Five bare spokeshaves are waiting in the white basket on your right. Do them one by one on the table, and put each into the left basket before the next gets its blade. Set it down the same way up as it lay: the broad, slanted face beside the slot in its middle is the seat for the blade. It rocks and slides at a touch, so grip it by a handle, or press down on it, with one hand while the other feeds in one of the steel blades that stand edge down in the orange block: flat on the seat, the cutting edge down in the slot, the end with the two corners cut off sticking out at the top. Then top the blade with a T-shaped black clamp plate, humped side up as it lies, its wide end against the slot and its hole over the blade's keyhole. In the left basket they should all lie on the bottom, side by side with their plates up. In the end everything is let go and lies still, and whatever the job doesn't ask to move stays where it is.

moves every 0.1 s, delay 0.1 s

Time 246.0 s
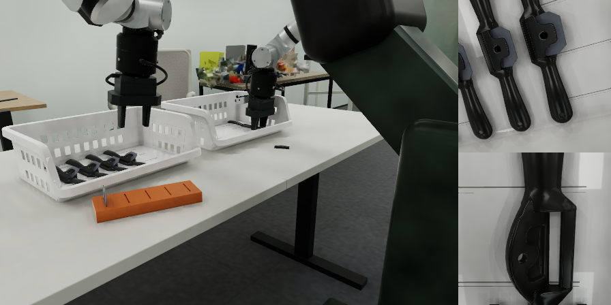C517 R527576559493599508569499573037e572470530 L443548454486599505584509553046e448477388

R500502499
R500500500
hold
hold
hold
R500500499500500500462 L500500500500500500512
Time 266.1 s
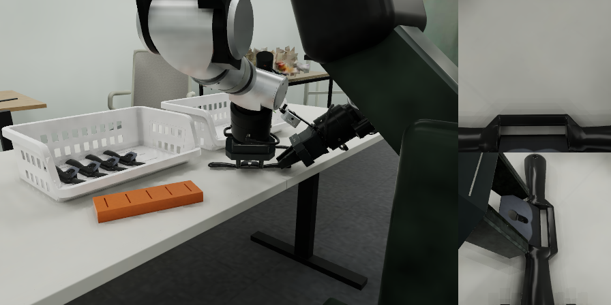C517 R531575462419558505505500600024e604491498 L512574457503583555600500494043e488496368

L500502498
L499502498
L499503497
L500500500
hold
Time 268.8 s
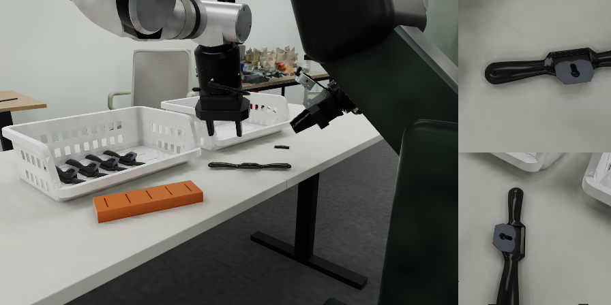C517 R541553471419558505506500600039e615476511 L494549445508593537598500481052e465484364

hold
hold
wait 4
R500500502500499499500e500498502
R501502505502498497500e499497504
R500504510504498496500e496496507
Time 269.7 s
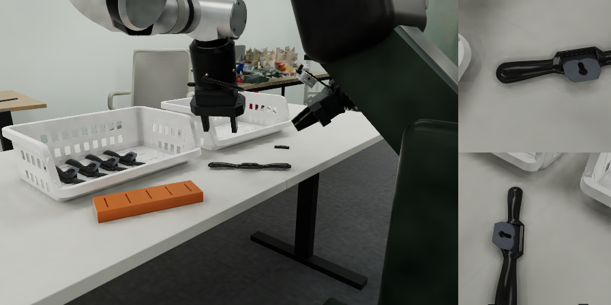C517 R542553471420559504504499600039e615474513 L494549445508593537598500480052e463483365

R499506514505496494500e494495510
R499507518506494492500e493492513
R499506522507493491500e493490515
R499505523508492491500e492488517
R499503523508491490500e491487517
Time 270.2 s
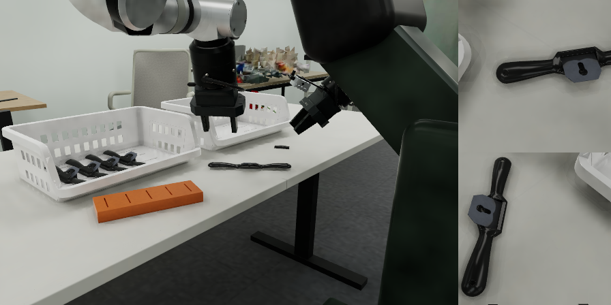C517 R542556478428570504493488599039e613470518 L494549445508593537598500480052e463483365

R499501522507490490500e490485518
R497497520506489491500e490483518
R497495519506488491500e491482517
R497492516504488492500e491481516
R496489514503488493500e492480515
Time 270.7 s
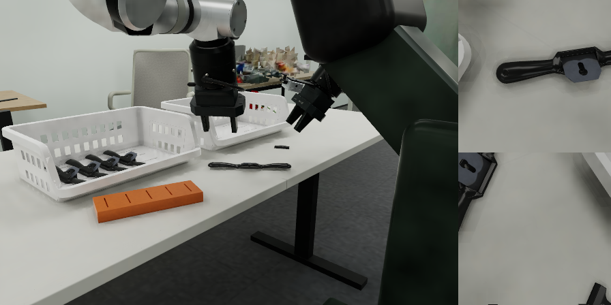C517 R543556487442582499471480594039e608462526 L494549445508593537598500480052e463483365

R496487511503488494500e493480513
R495485508501489496500e494481511
R494485506500490497500e495481510
R494485505501490498500e495483508
R494486503500492499500e496485506
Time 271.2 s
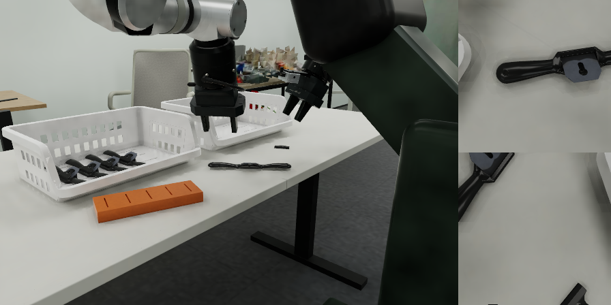C517 R542550491452587490450482585039e606453532 L494549445508593537598500480052e463483365

R495488502499494499500e497488505
R496491501500495499500e498491503
R496493501e499495502
R498497501e500497501
hold
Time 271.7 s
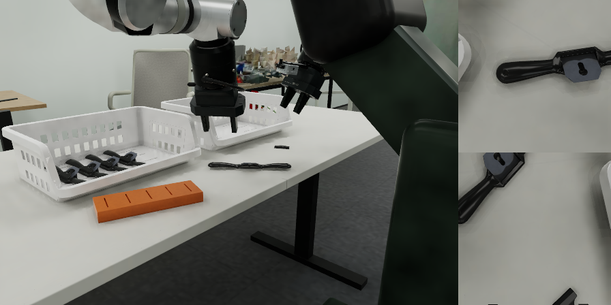C517 R541546491455588486442483580039e604449534 L494549445508593537598500480052e463483365

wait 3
R499501501500499500500e499500500
R500506504502497498500e495502501
R501513508504494496500e490505503
R500518511506491494500e484508504
R499521514507489493500e479509505
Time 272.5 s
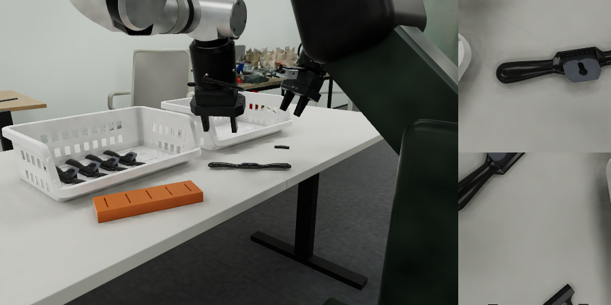C517 R542549494459590487436482575039e601449535 L494549445508593537598500480052e463483365

R498522515508487491500e475509505
R498522518509485490500e471509505
R496520519508483490500e468507505
R496517520508483489500e467504505
R495513521508483489500e466502504
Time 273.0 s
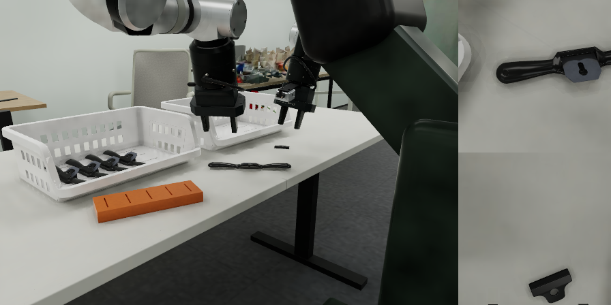C517 R543561504482598493414488550039e587453537 L494549445508593537598500480052e463483365

R494510520506484490500e468500503
R493507519505486491500e471499502
R493504516505488492500e475498501
R494501512503491494500e481498500
R496500507502495497500e489498500
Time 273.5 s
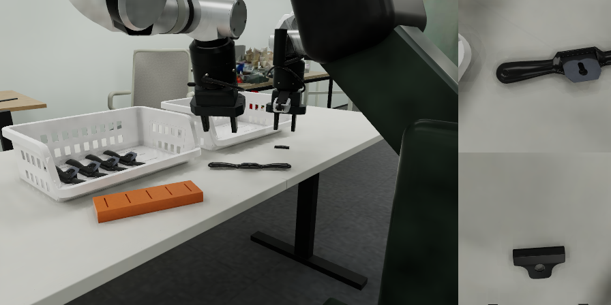C517 R541565512498600499404498529039e575453538 L494549445508593537598500480052e463483365

R498500503e495499500
hold
hold
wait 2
R500512500e497508497
R501533500e492522491
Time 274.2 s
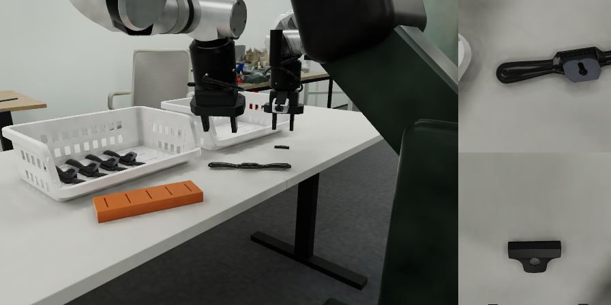C517 R540565513499600500403499526039e573453538 L494549445508593537598500480052e463483365

R503538498e492526489
R504521496e496515493
R502506497
hold
hold
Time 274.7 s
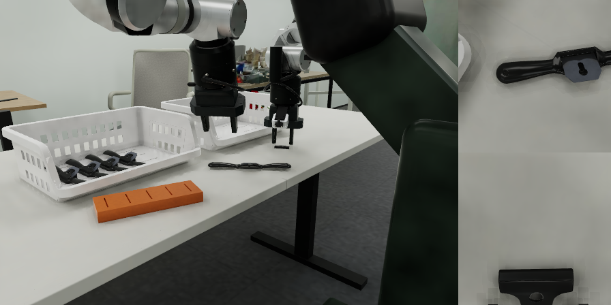C517 R541575513500600500403500526039e570460535 L494549445508593537598500480052e463483365

hold
R500502499
R500504499
R500503499
Re513508497
R500501500e517509497
R503502500
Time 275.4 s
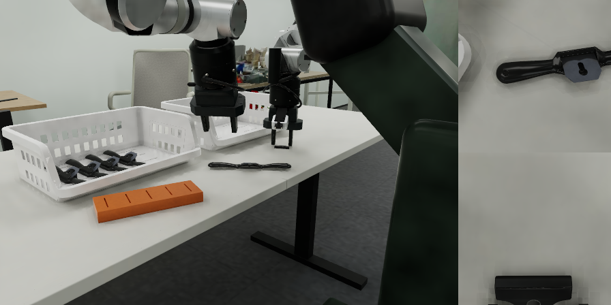C517 R540576513499600500403499525039e572462535 L494549445508593537598500480052e463483365

R503502500
R500501501
R499501501e507505498
R499501500e508506497
R502502499
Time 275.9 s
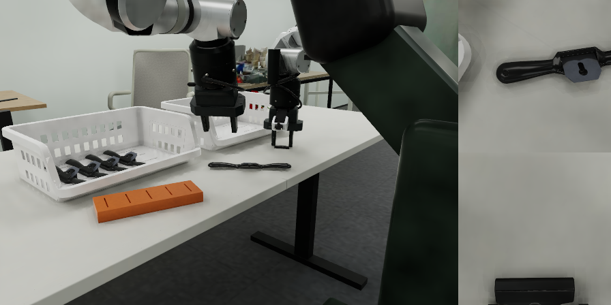C517 R540577513499600500403499525039e575464534 L494549445508593537598500480052e463483365

R502502501
R500500500
hold
R500499500
R500498500
hold
R500499502500500500495
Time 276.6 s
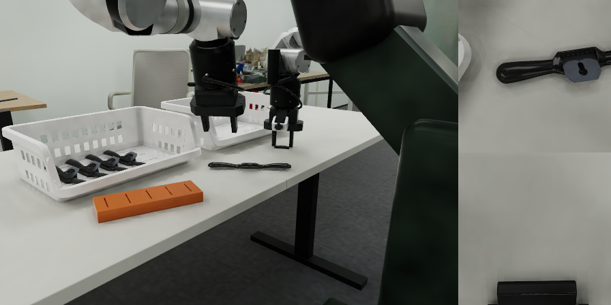C517 R540577512500600500403500526039e576465533 L494549445508593537598500480052e463483365

R501499503500499500495
R501499502500500500492
R501500501500500500492
R500500500500500500492
R500500500500500500492
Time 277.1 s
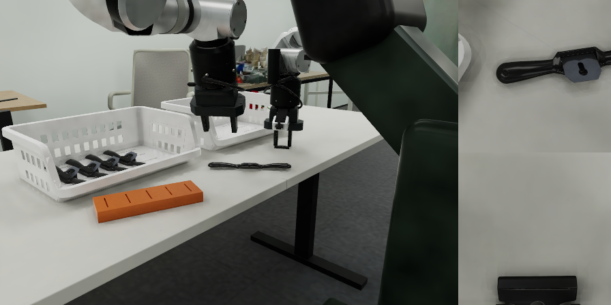C517 R541577513500600500403500525027e576465534 L494549445508593537598500480052e463483365

R500500500500500500492
R500500500500500500492
R500500500500500500492
R500500500500500500495
R500487500500500500495
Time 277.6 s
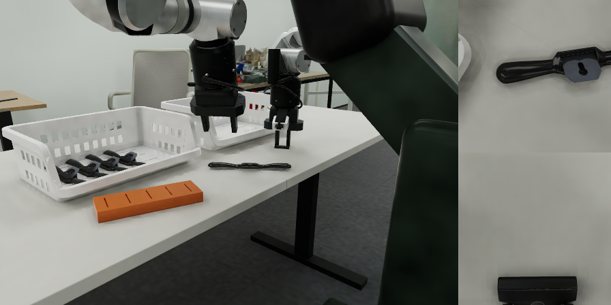C517 R541577513500600500403500525021e577463534 L494549445508593537598500480052e463483365

R500475500500500500506
R496465497499508501500
R492461493498516501500
R490460488497519501500
R489461486497519501500
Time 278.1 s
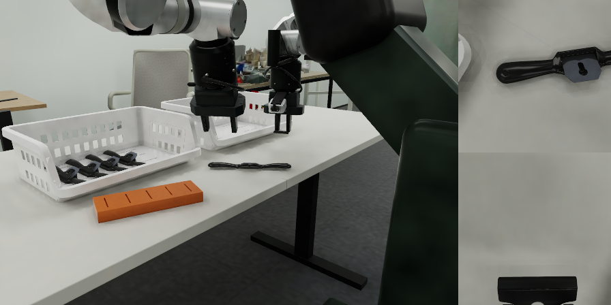C517 R540563510499600498408500540021e579457537 L494549445508593537598500480052e463483365

R489461484498518502500
R488460483498518502500
R488460482497518501500
R487460482497518501500
R492476490499510501500
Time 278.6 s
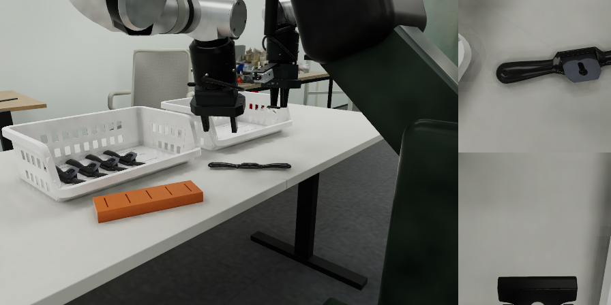C517 R535543501497600494428502569021e581451539 L494549445508593537598500480052e463483365

R496492497
hold
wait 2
R500500499499501500500e500500500
R500503496498504499500e499501500
R501506491495509497500e495503499
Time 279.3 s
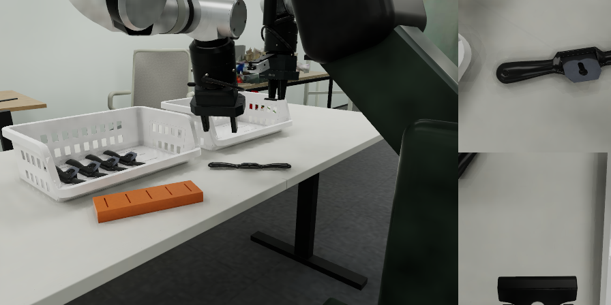C517 R533540499496600493432502574021e580450539 L494549445508593537598500480052e463483365

R502509485493513495500e492505499
R501511482492517494500e490507498
R500513478491520493500e488509497
R500514475490523491500e485510497
R499514473489526489500e483511496
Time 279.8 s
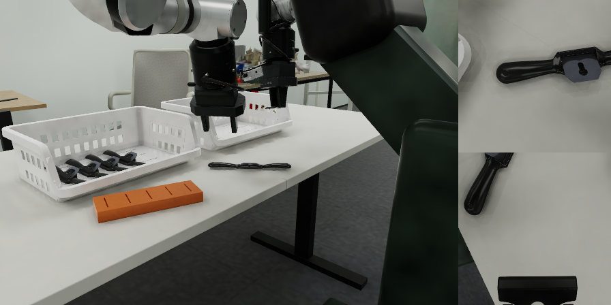C517 R534546489503597477463522590021e575453538 L494549445508593537598500480052e463483365

R497514472489529487500e482511495
R496514472490531485500e480512494
R494514472491532484500e479512493
R491514472492533483500e479512492
R489514474493534483500e478511491
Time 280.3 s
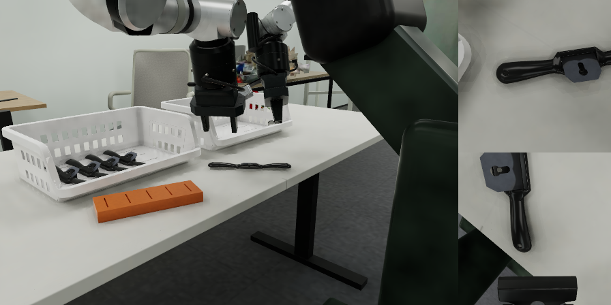C517 R532553475509590457527539588021e566459535 L494549445508593537598500480052e463483365

R487514476495534482500e479510490
R485514480496533482500e479510490
R483513481496532483500e480509489
R482514485497532483500e481508489
R481514488498530484500e481507489
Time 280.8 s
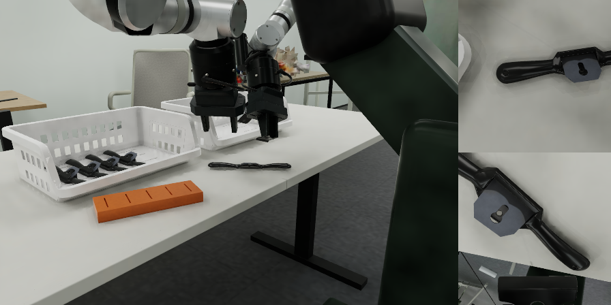C517 R524559464506583445583526549021e556464530 L494549445508593537598500480052e463483365

R481513491499528485500e483506489
R482512493500525487500e485506490
R483511495500522489500e487505490
R485510496500519491500e488504491
R487508498500515493500e491503493
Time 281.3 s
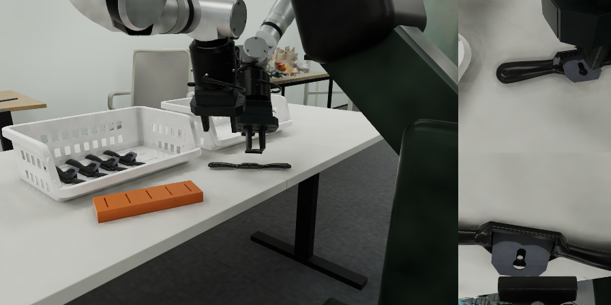C517 R516565461500582442599506510021e549466526 L494549445508593537598500480052e463483365

R490506499500511495500e493502495
R494504500500507497500e496501497
R498501500e498500499
hold
hold
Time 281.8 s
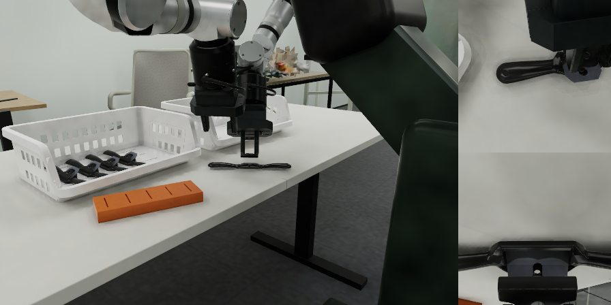C517 R512567461498582443600500496021e547468523 L494549445508593537598500480052e463483365

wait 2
R500505497e499504497
R500514493e499511491
R501516491e499514490
R501509494e500508494
R500502498
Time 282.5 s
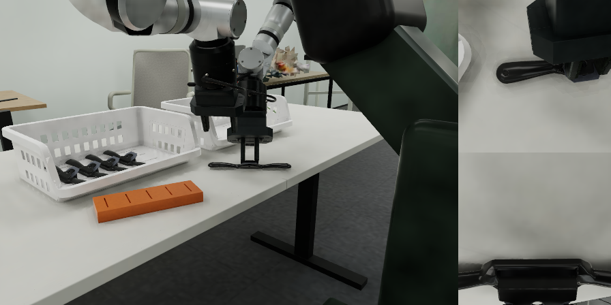C517 R513571459498582443600500496021e546470521 L494549445508593537598500480052e463483365

hold
hold
hold
R499500500500501500516
R499500500500501500516
R500500500500500500511
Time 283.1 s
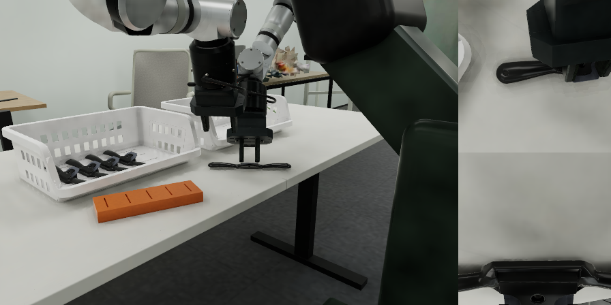C517 R512571458497582442600500495031e546471521 L494549445508593537598500480052e463483365

R501499500e510506501
R501495504e513504505
R501491506
R501483508
R500476507
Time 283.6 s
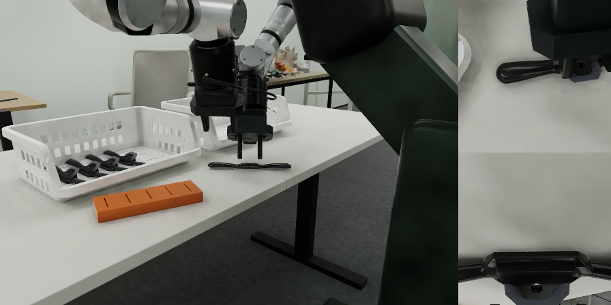C517 R513569459497582442600499495037e551470524 L494549445508593537598500480052e463483365

R513471521e523480523
R526468534e540477529
R534468541
R534468540
R533467540
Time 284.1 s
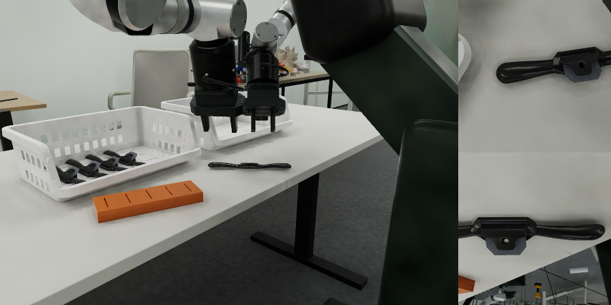C517 R523553471498581442600500496037e564458535 L494549445508593537598500480052e463483365

R532467540
R532467540
R532467540
R519481525
R507494510
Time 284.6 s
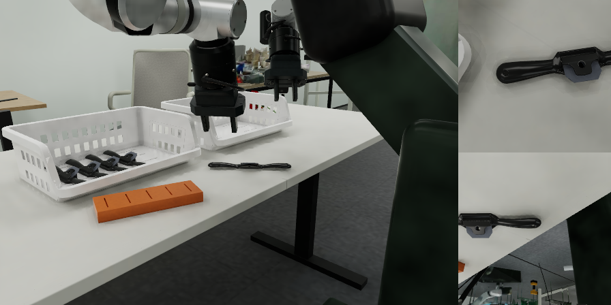C517 R539537489498582442600500496037e583442541 L494549445508593537598500480052e463483365

hold
hold
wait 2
L501501501499502500500e499501502
L502505502499505501500e499502506
L505509505499510502500e498504512
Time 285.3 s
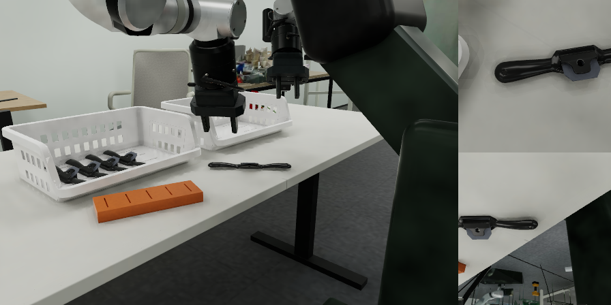C517 R540537491497582443600500495037e585440541 L494549445508593536598500478052e462483366

L509512507498515502500e497506517
L510515510497519502500e496507523
L511517511497522503500e496507528
L511518512497525504500e495507532
L511518513497528504500e496506535
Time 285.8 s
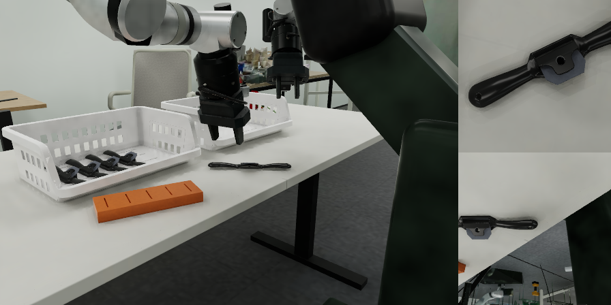C517 R540537491497582443600500495037e585440541 L498557449514595528585503448052e461486376

L510518514497530504500e496504538
L508517514497531505500e496502540
L505515515497531505500e497500540
L503514514497530505500e498498540
L500512514497528505500e499496538
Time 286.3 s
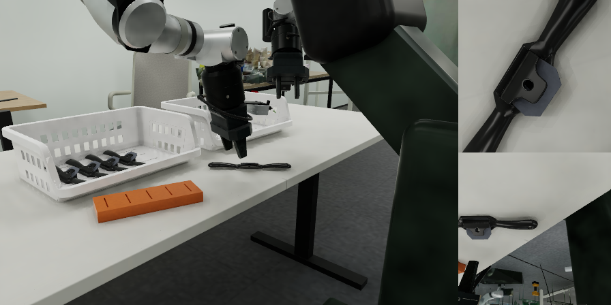C517 R540537491497582442600500495037e585440541 L502566455518598513545503411052e459487394

L498510513497527505500e500495535
L496508513498524505500e501494532
L495506511498520504500e501493528
L495504510498517504500e501494523
L495503508499512503500e502495517
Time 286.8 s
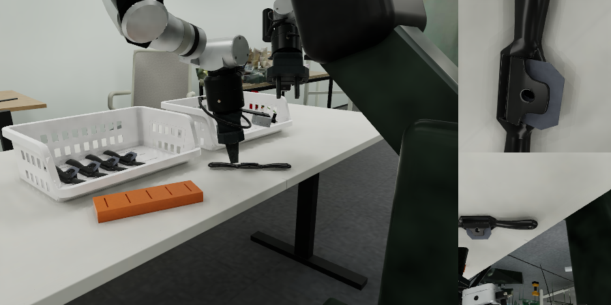C517 R540537491497582442600500495037e585440541 L501570460513599501503501400052e459485409

L498502504499507502500e501497510
L499501502500503501500e501499504
hold
hold
hold
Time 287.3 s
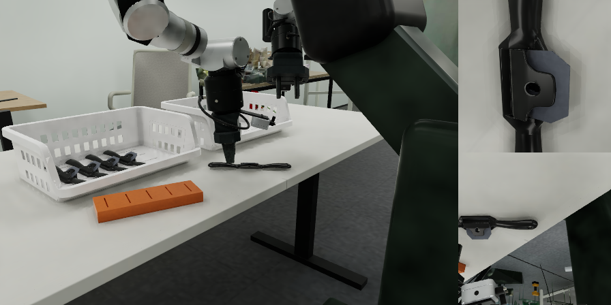C517 R540537491497582442600500495037e585440541 L500571462511599499494500400052e459483413

hold
L501502500
L501503500
L501504500
L500503500e496492509
L500503499e495491511
L497503501
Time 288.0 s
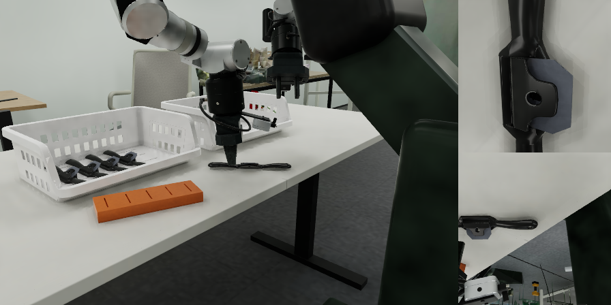C517 R540537491497582442600500495037e585440541 L501572462511599500493500400052e459483415

L498504500
L500503500
L500503500e498494508
L500504500e498493509
L498504501
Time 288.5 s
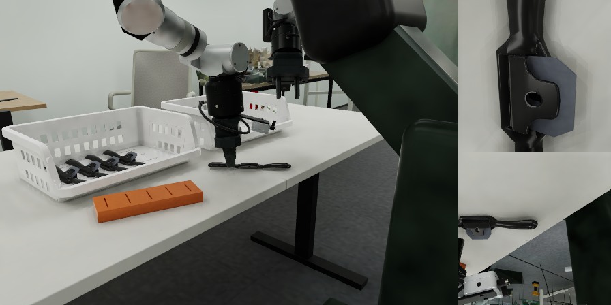C517 R540537491497582442600500495037e585440541 L500574462511599500494500400052e458481417

L500502500
L501502500
L501504500
L500505500e500496508
L500503499e499494509
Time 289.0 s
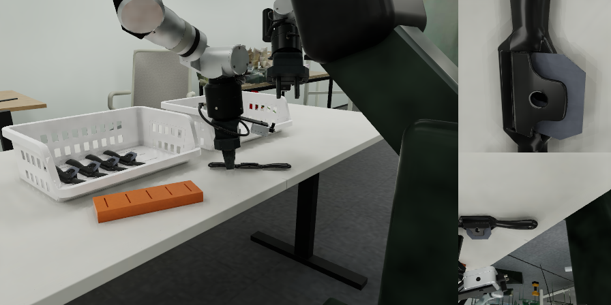C517 R540537491497582442600500495037e585440541 L500575462511599500494500400052e459480419

L499502501
L500503501
L500504501499499500500
L500503500
hold
